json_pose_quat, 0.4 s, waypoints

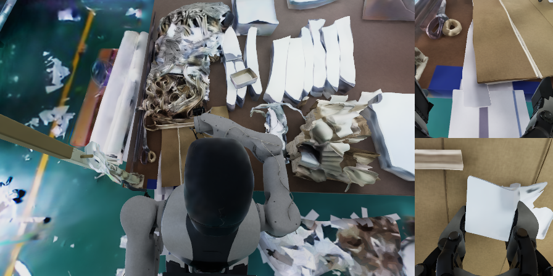R 464 46 27, 22 4 -97, 23 -97 1, 44. L 99 264 71, 99 0 -17, 0 -100 1, 121. Camera 22 9 1166, 33 2 -94, 3 -100 -1
{"right": {"position": [0.464, 0.046, 0.027], "rotation": [0.006, -0.987, -0.117, -0.112], "gripper": 0.044}, "left": {"position": [0.099, 0.264, 0.071], "rotation": [0.001, 0.765, 0.003, 0.645], "gripper": 0.121}}

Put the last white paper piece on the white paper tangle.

{"right": {"position": [0.461, 0.047, 0.026], "rotation": [0.007, -0.987, -0.118, -0.110], "gripper": 0.000}}
